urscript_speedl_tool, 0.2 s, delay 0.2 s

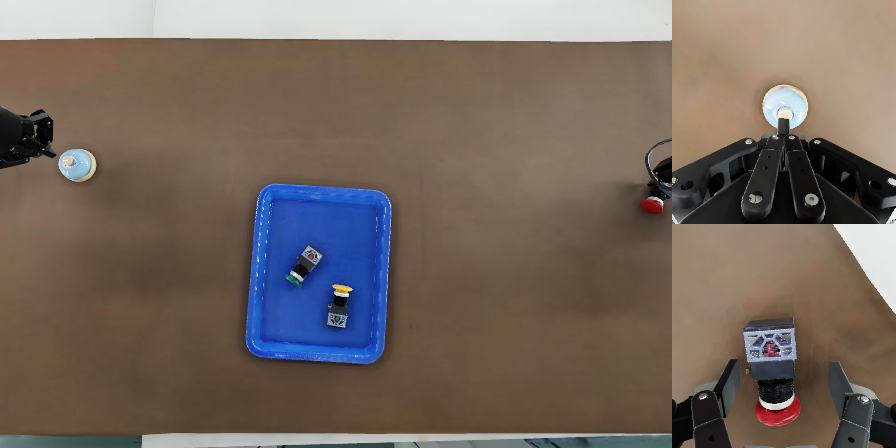R 669 841 154, 1 100 -2, 72 -2 -70, 71. L -514 771 219, 0 100 -1, 72 1 69, 1. Camera 866, 1 99 11, 100 -1 0

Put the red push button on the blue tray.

speedl(in_tool([0.000, 0.002, -0.001, 0.00, 0.00, 0.00]), a=5) # right
rq_move(239) # right
speedl(in_tool([0.000, 0.000, 0.000, 0.00, 0.00, 0.00]), a=5) # left
rq_move(255) # left
